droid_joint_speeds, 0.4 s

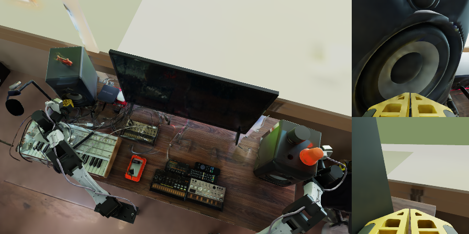R joints -35 139 95 36 -54 -5, 575 -549 145, 94 32 -8, 32 -95 -4, 0. L joints 58 148 108 26 69 10, 445 741 120, 98 -19 -9, -19 -98 4, 0. Camera 45 42 1258, 39 9 -92, 28 -96 2

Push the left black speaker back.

[0.01, -0.01, -0.01, 0.00, 0.01, 0.00, 1.00, -0.01, -0.01, -0.04, 0.05, -0.03, -0.01, 1.00]
